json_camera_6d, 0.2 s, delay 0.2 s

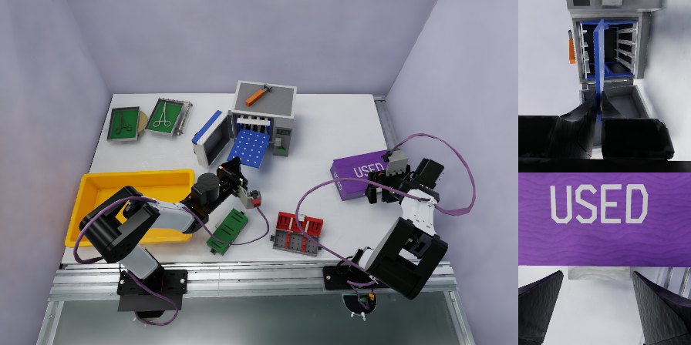R 391 55 984, -18 -23 96, 97 -18 14, 82. L -66 -35 956, 61 -58 53, -6 64 77, 4. Camera 956, 1 -49 -87
{"right": {"position": [0.391, 0.055, 0.984], "rotation": [-0.141, -0.955, -0.260, 0.974, -0.181, 0.136], "gripper": 0.082}, "left": {"position": [-0.066, -0.035, 0.956], "rotation": [0.787, 0.505, -0.354, -0.064, 0.637, 0.768], "gripper": 0.004}}

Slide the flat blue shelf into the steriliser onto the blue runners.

{"right": {"position": [0.391, 0.054, 0.983], "rotation": [-0.141, -0.955, -0.261, 0.974, -0.181, 0.135], "gripper": 0.082}, "left": {"position": [-0.079, -0.039, 0.959], "rotation": [0.807, 0.479, -0.346, -0.054, 0.643, 0.764], "gripper": 0.000}}
